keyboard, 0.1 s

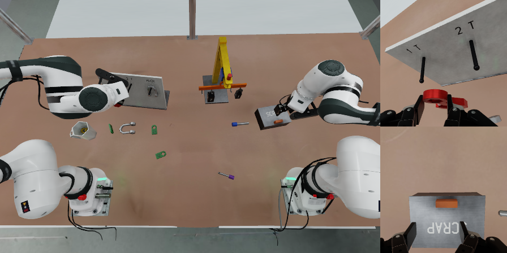R 471 814 383, 3 100 1, -98 3 -18, 68. L -384 713 427, -29 81 51, 87 45 -22, 37. Camera 935, -1 93 36, 100 1 0

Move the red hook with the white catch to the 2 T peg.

L> d8 r1 s1 x37
